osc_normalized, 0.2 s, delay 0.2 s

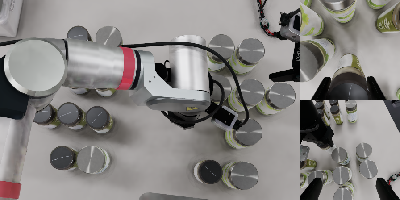R 428 -227 246, -1 64 -77, 98 -14 -13, 87. L 321 -62 122, -5 -13 -99, -93 38 0, 57. Camera 170 14 967, 18 2 -98, 12 -99 0

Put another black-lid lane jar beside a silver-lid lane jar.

[0.000, 0.000, 0.000, 0.000, 0.000, 0.000, -1.00, 0.044, 0.057, 0.000, -0.001, 0.009, 0.169, 0.05]
